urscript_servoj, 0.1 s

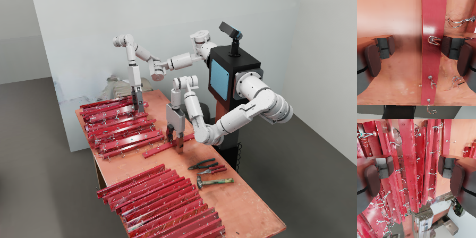R joints 164 -74 67 66 -117 119 -149, 514 -255 176, 3 43 -90, -2 90 43, 101. L joints -130 -113 163 -92 -37 118 -104, 353 -12 18, 1 -3 -100, 16 -99 3, 102. Camera 871 1474 1298, -28 -78 -56, -94 34 0
servoj([2.8538, -1.2912, 1.1693, 1.1511, -2.0358, 2.0773, -2.6037]) # right
rq_move(0) # right
servoj([-2.2740, -1.9742, 2.8529, -1.6120, -0.6503, 2.0536, -1.8096]) # left
rq_move(0) # left

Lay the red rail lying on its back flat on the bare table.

servoj([2.8520, -1.2947, 1.1684, 1.1544, -2.0333, 2.0796, -2.6024]) # right
servoj([-2.2739, -1.9734, 2.8544, -1.6111, -0.6510, 2.0580, -1.8093]) # left
rq_move(2) # left
